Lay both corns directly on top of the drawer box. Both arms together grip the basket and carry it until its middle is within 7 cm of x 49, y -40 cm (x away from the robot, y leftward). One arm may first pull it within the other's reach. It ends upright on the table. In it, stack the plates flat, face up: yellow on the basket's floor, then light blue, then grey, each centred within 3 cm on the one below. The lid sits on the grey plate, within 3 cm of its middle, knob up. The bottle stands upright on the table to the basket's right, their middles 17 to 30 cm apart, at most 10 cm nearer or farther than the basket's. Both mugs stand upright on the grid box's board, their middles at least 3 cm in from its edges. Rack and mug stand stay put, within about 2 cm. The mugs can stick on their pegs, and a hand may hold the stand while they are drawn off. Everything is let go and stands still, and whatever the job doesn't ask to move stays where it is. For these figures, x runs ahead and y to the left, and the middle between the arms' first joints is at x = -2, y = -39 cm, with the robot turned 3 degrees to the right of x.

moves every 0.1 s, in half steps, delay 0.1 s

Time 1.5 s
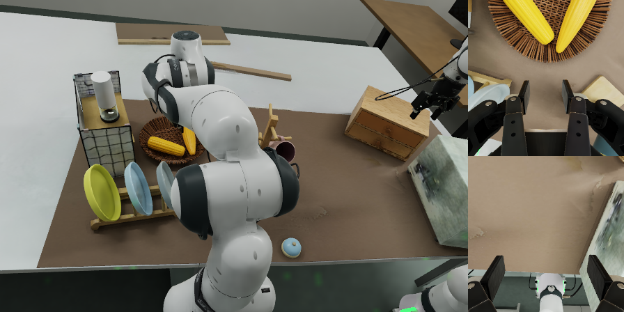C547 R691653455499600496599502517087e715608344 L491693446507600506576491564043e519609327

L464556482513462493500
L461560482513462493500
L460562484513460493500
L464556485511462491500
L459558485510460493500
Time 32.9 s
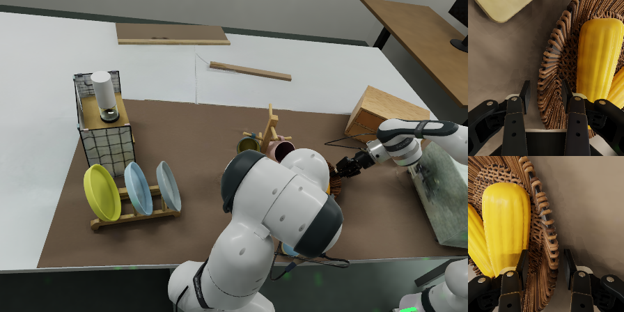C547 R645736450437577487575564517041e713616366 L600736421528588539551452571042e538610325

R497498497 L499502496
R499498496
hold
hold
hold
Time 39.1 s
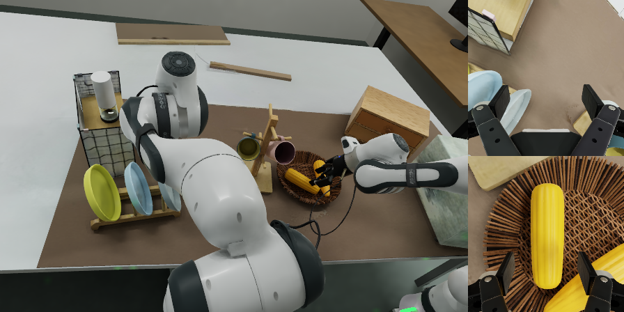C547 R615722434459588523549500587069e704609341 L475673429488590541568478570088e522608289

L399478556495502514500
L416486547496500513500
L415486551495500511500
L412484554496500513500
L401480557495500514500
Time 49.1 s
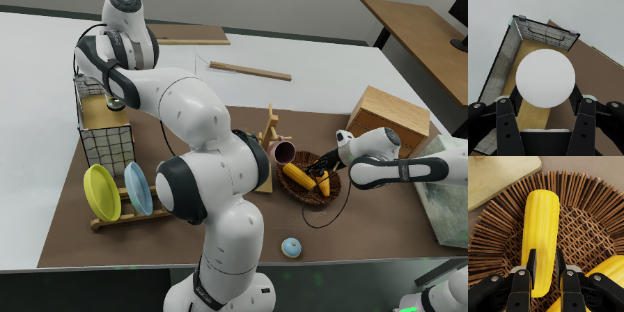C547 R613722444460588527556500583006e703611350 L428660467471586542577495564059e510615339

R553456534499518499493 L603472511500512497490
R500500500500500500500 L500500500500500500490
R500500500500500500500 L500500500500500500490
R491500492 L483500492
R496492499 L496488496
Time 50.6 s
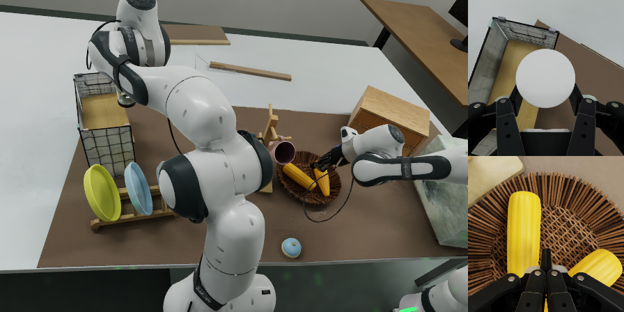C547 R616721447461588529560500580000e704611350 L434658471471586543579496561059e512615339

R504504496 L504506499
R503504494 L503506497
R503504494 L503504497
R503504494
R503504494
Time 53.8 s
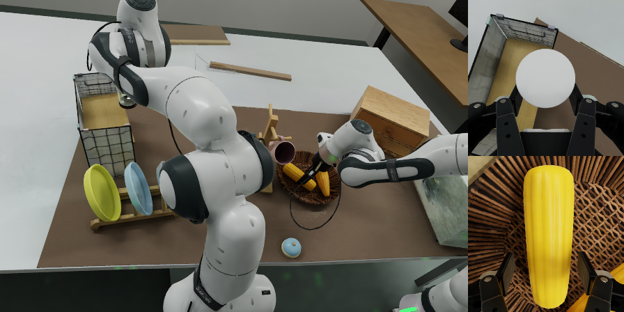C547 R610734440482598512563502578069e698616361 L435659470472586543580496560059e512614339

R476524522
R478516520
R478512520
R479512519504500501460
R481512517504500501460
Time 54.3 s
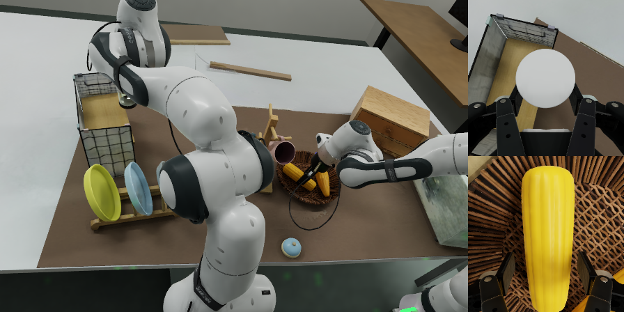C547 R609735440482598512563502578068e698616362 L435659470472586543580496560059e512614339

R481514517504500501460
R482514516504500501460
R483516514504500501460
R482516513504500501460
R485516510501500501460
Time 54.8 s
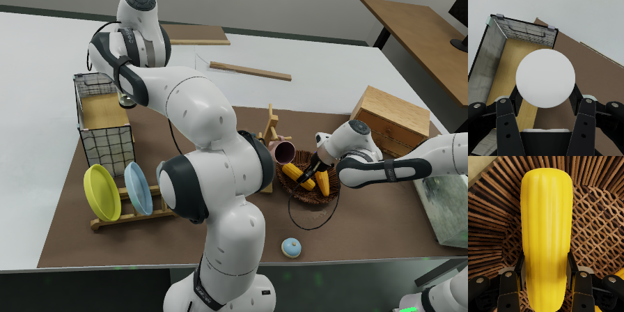C547 R609735441482597514563501578043e697617362 L435659470472586543580496560059e512614339

R490516507
R493516504
R494516503
R496516501
R496516501
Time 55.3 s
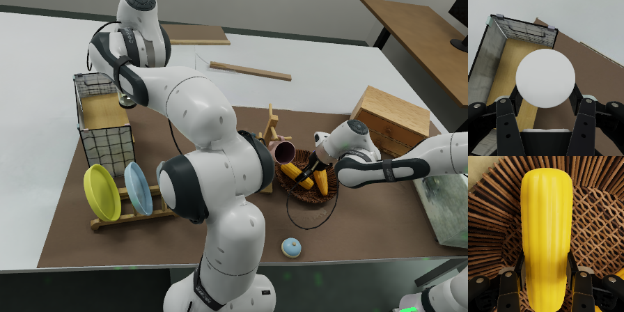C547 R607735442482597514563500578043e697617363 L435659470472586543580496560059e512614339

R497516500
R497516500
R497516500
R497516500
R497516500
R497516500
R497516500
R497516500500498500516
R497516500500498500516
R497516500500500500516
R497516500499500501511
R497506503
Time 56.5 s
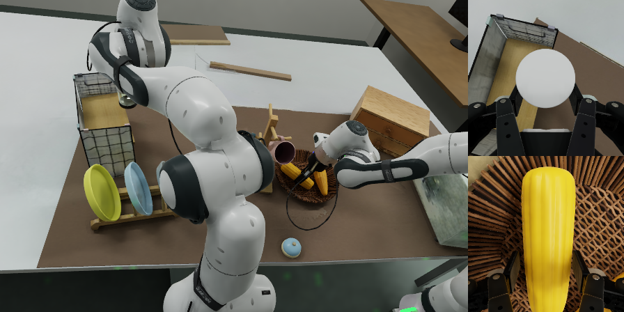C547 R607737442482597514562500578059e696618364 L435659470472586543580496560059e512614339

R499496504
R500488503
R501488501
R503490500
R504494499
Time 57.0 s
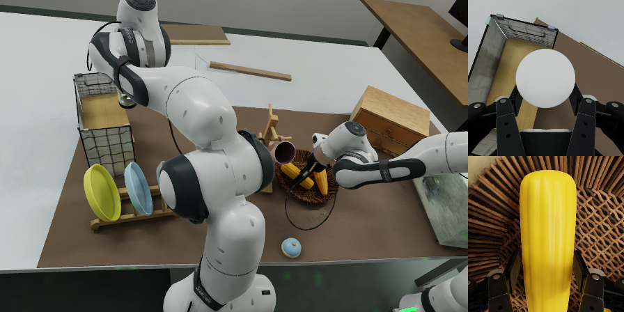C547 R606738443481597514563501578059e696618365 L435659470472586543580496560059e512614339

R506494497
R501498499
R496502501
R493504502
R493504502
R493506502
R494506500
R494506500
R496506501
R496506501
R496508501
R496508501
R499506501
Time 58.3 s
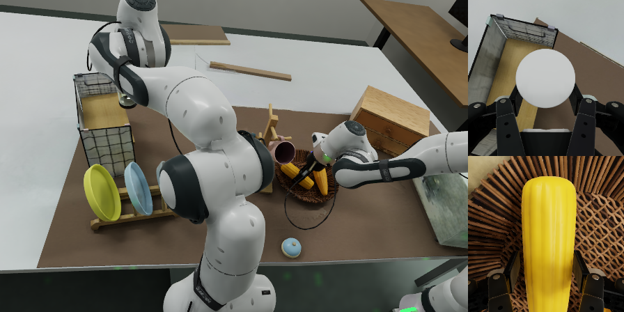C547 R606737443481597514562501578059e696618365 L435659471472586543580496560059e512614339

R499504501
hold
hold
hold
hold
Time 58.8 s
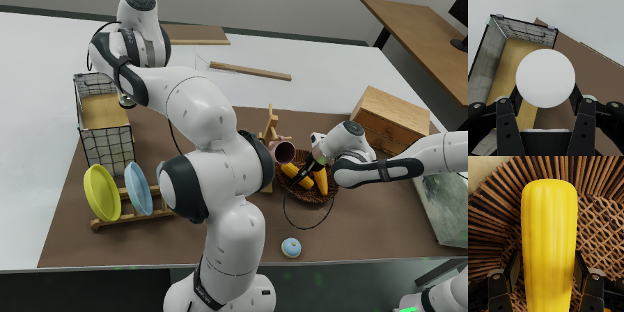C547 R605738444481597514563501578059e695619366 L435659471472586543580496560059e512614339

hold
hold
hold
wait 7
R503498500501500499460
R503498500501500499460
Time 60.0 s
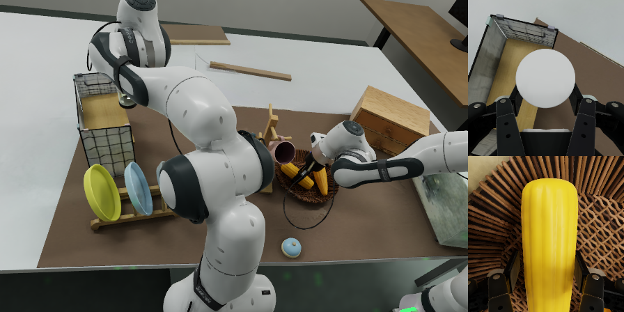C547 R605738444481597514563501578058e695619366 L435659471472586543580496560059e512614339

R501498499500500500460
R501500499500500500460
R501500499500500500460
R501500499500500500460
hold
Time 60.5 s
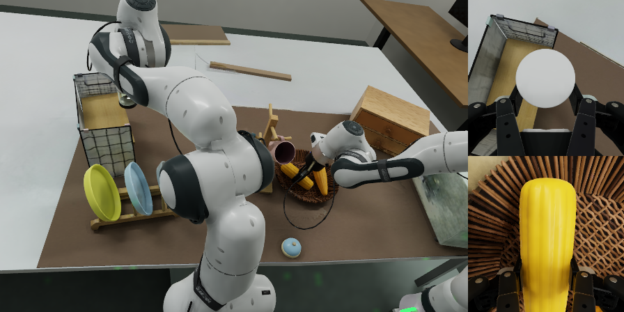C547 R605738444482597514563500578044e695619366 L435659471472586543580496560059e512614339

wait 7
R501476499 L523498505500504500490
R501454499 L547498512500508500490
R507434501 L572496517500512500490
R510420504 L592494517500516500490
R511416508 L601492514499516501490
R510436507 L579494501499514501490
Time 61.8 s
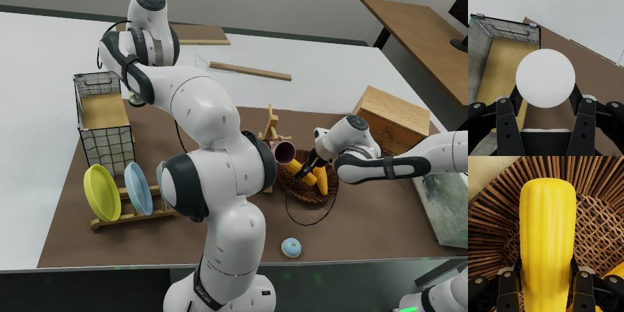C547 R607730444483597515563499577044e697617362 L444659475475586545583495556059e513614339

R526448519497494503490 L581496494497512503490
R542456529496494504490 L583500489497514503490
R553458540496492504490 L593500490497516503490
R544466535496494504490 L578500486497512503490
R546464536497494503490 L579500484499512504490
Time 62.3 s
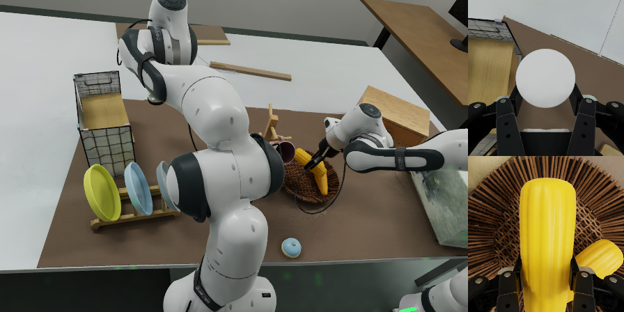C547 R614720448483597516563498578044e701614357 L460658480480586547588494548059e516613338

R549462536497492503490 L582500484499512504490
R556456543497492506490 L593502487499514504490
R546462536497492506490 L576502484499512504490
R550462540499494504490 L578502486500512503490
R552460542499492504490 L580502486500512503490
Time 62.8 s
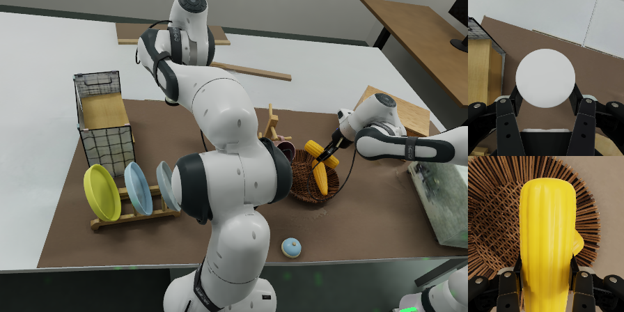C547 R625714455483597515561498579044e704612355 L475658482484586548592495540059e518612336

R557458544499492504490 L590502487499514504490
R545464537497492506490 L573502485499510504490
R549464542497494506490 L576502484499512504490
R550464543497492506490 L577502483499512504490
R559462548497492506490 L589504483500514503490
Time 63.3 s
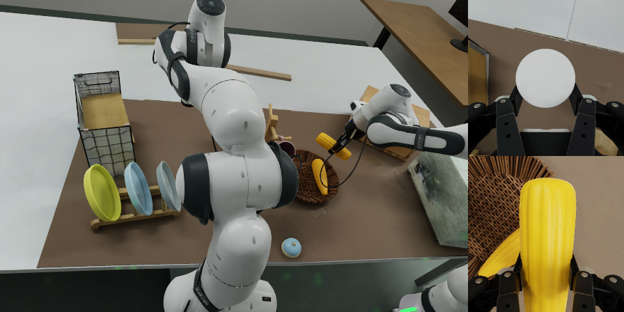C547 R636707462483597515560498580044e707611354 L489658484488586550595495532059e521612334

R546468542497492506490 L573504482500510503490
R549470544499492504490 L575504480499510504490
R552470547499492504490 L577504480500512506490
R559468551497492506490 L587504481500514506490
R546474544497494506490 L570502482500510503490
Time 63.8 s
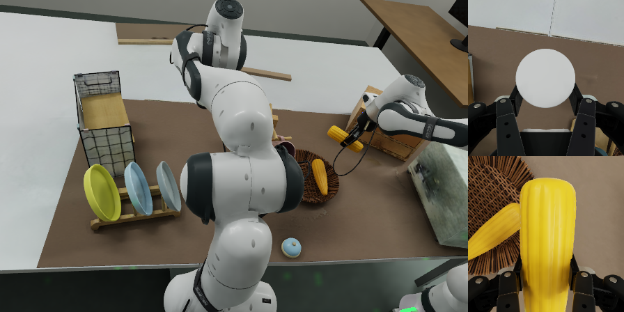C547 R649701470483598514557498582044e709611354 L506658485493586550597495522059e523611333

R549474550499492507490 L572504480500510503490
R550478551499492507490 L575504480500510503490
R558476558499492507490 L586504480500512506490
R545484552497492506490 L570504479500510506490
R548486557497492506490 L573504479501510504490
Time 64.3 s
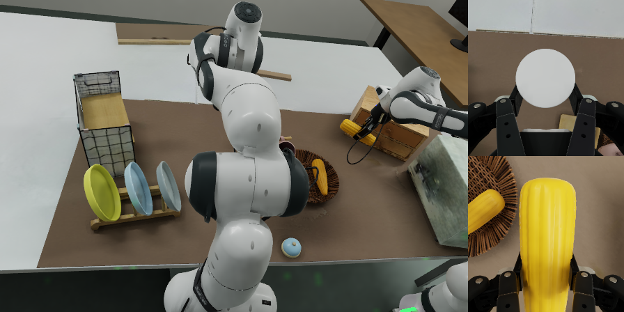C547 R660696476483598514556497583044e711611355 L520658485497586551599496514059e525611332

R549490561497492509490 L575506477500510503490
R556490568497490509490 L583506477500512503490
R544494561497492509490 L566504478500510503490
R546494564499492507490 L570504476501510504490
R549494567499492507490 L573506476501510504490
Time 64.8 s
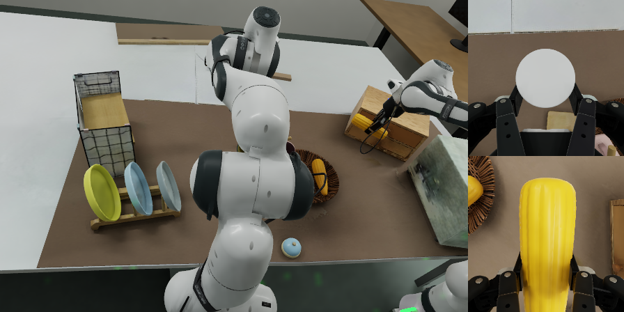C547 R673693483483598514555498584044e713612359 L535658485501586551600496506059e527611332

R559492571499490507490 L584508476501512504490
R548496563499492507490 L566506478500510506490
R551496566499492507490 L569506478500510506490
R552498567499492507490 L570508479500510506490
R561496572499490507490 L582510479500512506490
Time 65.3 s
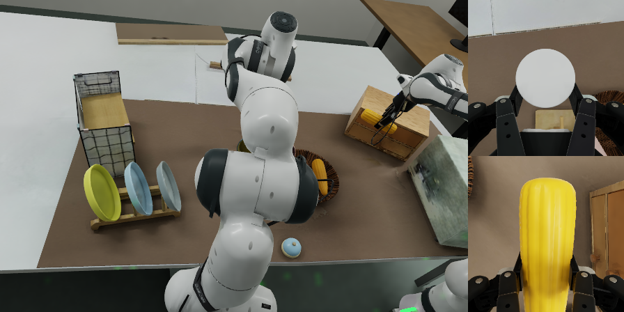C547 R684691490483598513553498585044e715614364 L550659484505586551600496497059e529611332

R549498564500492508490 L565510482501508504490
R554500568500492508490 L568512485501510504490
R556500571500492508490 L569516486501510504490
R564498575500492508490 L580518486501512504490
R551500566500492508490 L566516489500510506490
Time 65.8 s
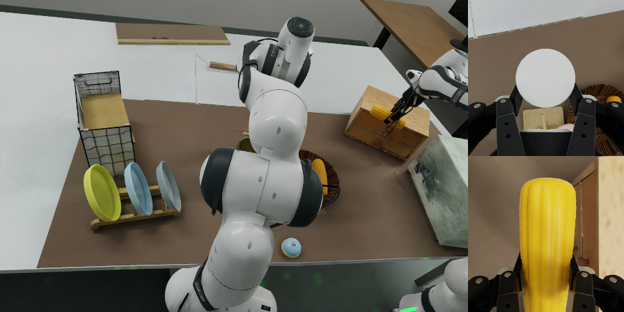C547 R696689498483598512551498586044e718618370 L564660481509586550599496489059e531611332

R554500568500492508490 L569516489500510506490
R556498571500492508490 L572516489501510504490
R566496578500490508490 L583514489501512504490
R554500568502492507490 L568512493501510504490
R555500570502492507490 L571514493501510504490
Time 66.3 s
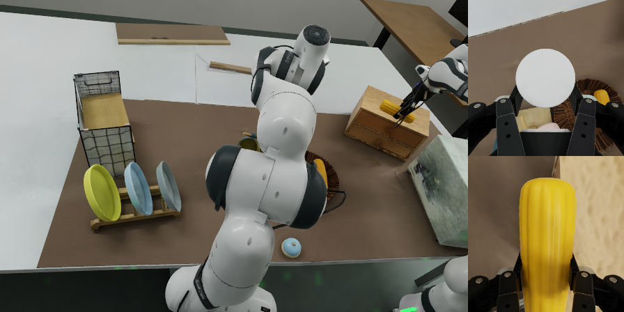C547 R708686506482598512549499587044e722623378 L579662479514586549598496480059e533611333

R554500568502492507490 L572516494503512506490
R559494571502492507490 L583518491503514506490
R551498563502492507490 L568514493503510506490
R542512557503492506490 L571516493501512504490
R532526550503494506490 L573518493501512504490
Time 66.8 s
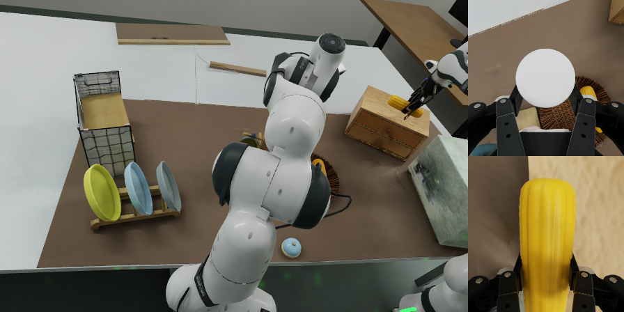C547 R718683513481598511548500588044e725630386 L594665476517586548596496472059e536613335

R528536546501494504490 L582520490503514506490
R522532538501494504490 L568518493503512506490
R518538531501494504490 L569520492503512506490
R513544527503496503490 L572522492503512506490
R512550522503496503490 L583524489503514506490
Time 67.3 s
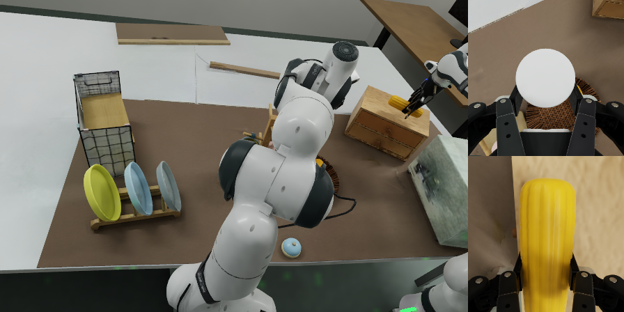C547 R721687516480597510547500588044e726635391 L607669474521586546593496464059e538614338

R510544521503496503490 L568520490504512504490
R510542521506496503490 L571522490504514504490
R512540522506496503490 L572526489504514504490
R510540521506496503490 L580530486503516506490
R510536521506496503490 L566524489503514506490
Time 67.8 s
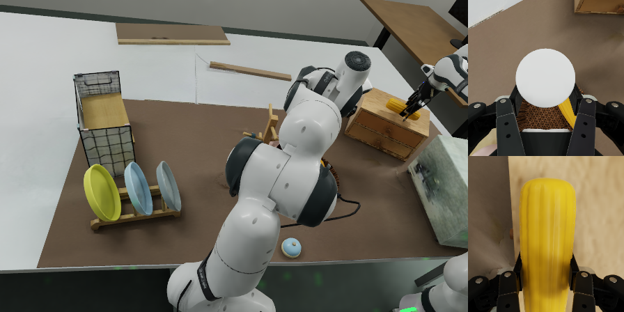C547 R721691517480598509546502589044e726636392 L621673471525586544590496457059e542616341

R510530521506498503490 L570526487503514506490
R510526521506498503490 L573528487504516504490
R510522521506498503490 L582532484504518504490
R510520521507498504490 L566528486504514504490
R510520521507498504490 L568530485503514506490
